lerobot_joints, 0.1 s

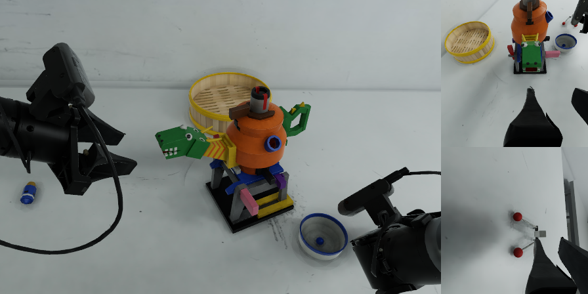R joints 32 102 -34 -80 56 83, 314 -312 61, 54 -63 -56, 4 -65 76, 26. L joints -2 75 -57 -50 53 85, 313 146 235, 43 -63 -65, -87 -47 -12, 50. Camera 14 19 515, 74 -1 -67, 0 -100 1
{"right_j1.pos": 31.8, "right_j2.pos": 102.5, "right_j3.pos": -34.2, "right_j4.pos": -80.2, "right_j5.pos": 56.3, "right_j6.pos": 83.0, "right_grip.pos": 26, "left_j1.pos": -2.2, "left_j2.pos": 75.0, "left_j3.pos": -57.5, "left_j4.pos": -50.2, "left_j5.pos": 53.2, "left_j6.pos": 85.3, "left_grip.pos": 50}

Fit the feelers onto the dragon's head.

{"right_j1.pos": 28.8, "right_j2.pos": 104.2, "right_j3.pos": -34.4, "right_j4.pos": -83.4, "right_j5.pos": 53.8, "right_j6.pos": 85.0, "right_grip.pos": 26, "left_j1.pos": -2.2, "left_j2.pos": 75.0, "left_j3.pos": -57.5, "left_j4.pos": -50.2, "left_j5.pos": 53.2, "left_j6.pos": 85.3, "left_grip.pos": 50}
